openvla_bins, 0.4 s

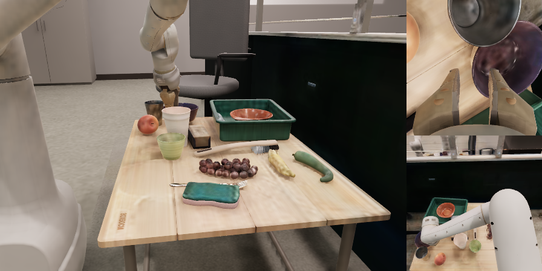R -117 -109 1152, 12 79 60, 32 -61 73, 39. Camera 361, 0 -94 -33

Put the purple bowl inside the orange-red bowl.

131 143 139 128 128 128 0
